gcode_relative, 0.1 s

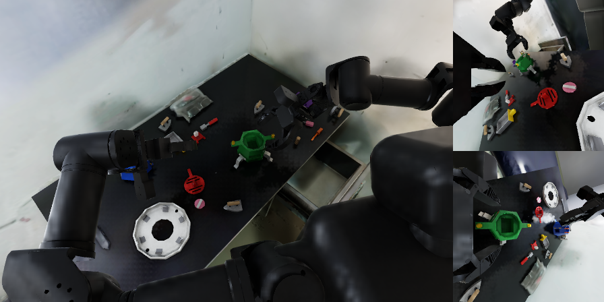R 435 101 92, 1 69 -73, 100 0 1, 94. L 417 335 148, 34 -75 -56, 47 66 -59, 23. Camera -29 326 767, 54 -12 -83, -21 -98 1

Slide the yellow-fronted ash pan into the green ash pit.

T1 G91 G1 X-0.4 Y-4.1 Z4.1
T2 G91 G1 X0.0 Y0.0 Z0.0 A0.0 B0.0 C0.0 S23.7
